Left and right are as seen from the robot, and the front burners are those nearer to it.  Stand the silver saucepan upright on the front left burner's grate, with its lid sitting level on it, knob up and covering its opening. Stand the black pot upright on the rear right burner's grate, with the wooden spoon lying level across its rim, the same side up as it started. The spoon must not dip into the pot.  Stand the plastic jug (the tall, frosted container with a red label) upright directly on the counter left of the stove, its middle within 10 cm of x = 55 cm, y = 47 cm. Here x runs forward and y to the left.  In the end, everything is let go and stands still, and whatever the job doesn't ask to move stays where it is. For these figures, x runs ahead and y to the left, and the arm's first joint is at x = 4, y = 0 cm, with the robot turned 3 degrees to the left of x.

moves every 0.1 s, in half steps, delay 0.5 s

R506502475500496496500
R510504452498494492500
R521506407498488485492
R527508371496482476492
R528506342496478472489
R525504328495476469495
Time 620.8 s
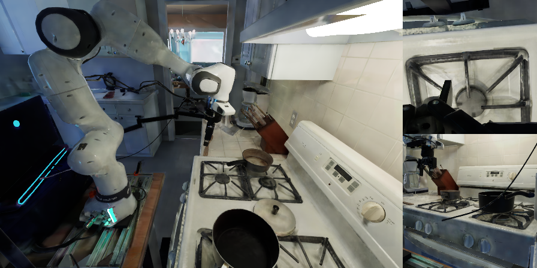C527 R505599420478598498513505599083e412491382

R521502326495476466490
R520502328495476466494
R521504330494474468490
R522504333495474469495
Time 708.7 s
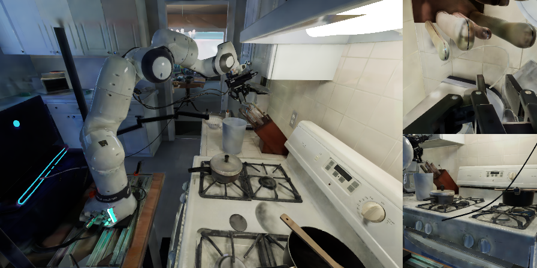C527 R564569501543590509410543505029e450510410

R488500497
R488498497
R490498497
R491498495
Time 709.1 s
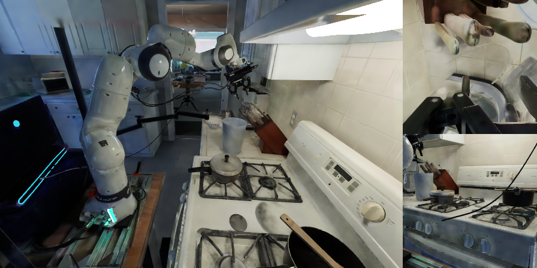C527 R563563500543590509410543507049e448509409

R495498492
R497498493
R497500493
R498504496
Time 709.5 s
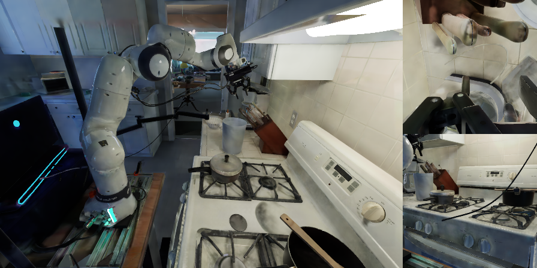C527 R562563500542590509409542507049e448509409

R497504498
R498504499
hold
hold
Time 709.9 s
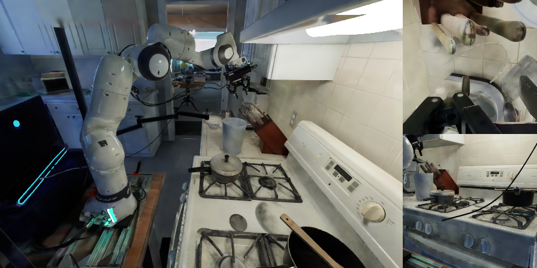C527 R562562500542590509409541508049e448508408

hold
hold
hold
hold
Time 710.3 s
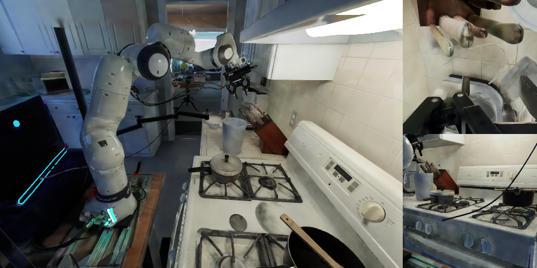C527 R561563499541591508409541508049e448508408

hold
hold
hold
hold
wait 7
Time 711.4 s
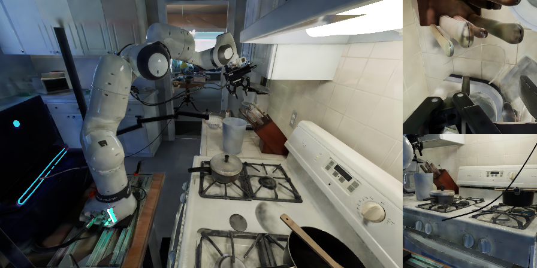C527 R561563499542590509409541508049e448508408

hold
hold
hold
hold
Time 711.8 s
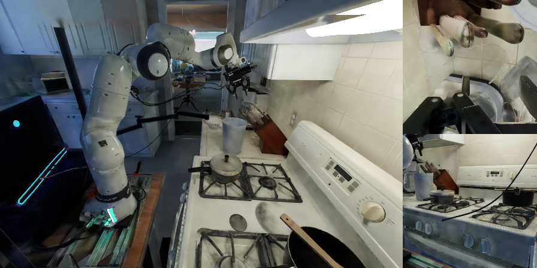C527 R562563499542590509409541508049e448508408

done
